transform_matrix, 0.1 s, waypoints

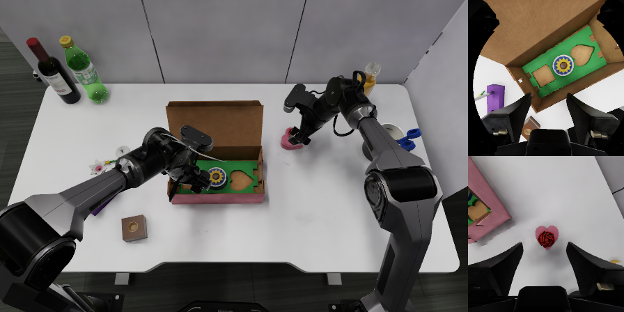R 466 -189 96, 15 25 -96, 85 -53 0, 79. L 306 105 116, 16 -4 -99, -49 -87 -4, 68. Camera -7 -13 853, 45 1 -89, 2 -100 0
right matrix: 0.506 0.849 0.152 0.466 0.811 -0.529 0.252 -0.189 0.294 -0.005 -0.956 0.096; gripper: 0.079
left matrix: 0.856 -0.491 0.162 0.306 -0.491 -0.870 -0.041 0.105 0.162 -0.045 -0.986 0.116; gripper: 0.068

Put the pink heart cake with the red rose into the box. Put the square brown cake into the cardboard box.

right matrix: 0.509 0.845 0.165 0.472 0.806 -0.535 0.253 -0.187 0.302 0.004 -0.953 0.096
left matrix: 0.690 -0.715 0.113 0.268 -0.715 -0.698 -0.050 0.151 0.114 -0.046 -0.992 0.128
